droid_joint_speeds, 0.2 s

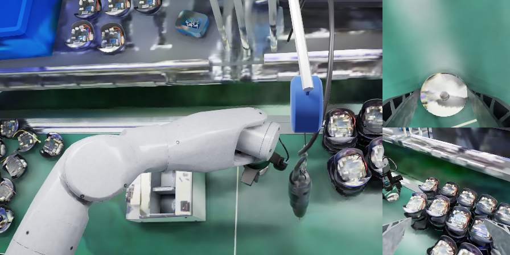R joints -3 41 -3 -98 61 10 63, 256 -506 301, 73 39 -56, 48 -88 2, 82. L joints 2 -108 40 -57 -54 39 -45, 371 -136 13, 0 0 -100, -94 34 0, 55. Camera 159 -199 966, 30 24 -92, 7 -97 -23

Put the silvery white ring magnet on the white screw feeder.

[0.00, 0.00, 0.00, 0.00, 0.00, 0.00, 0.00, 0.01, -0.20, 0.08, -0.07, -0.22, -0.02, 0.03, -0.05, 0.49]
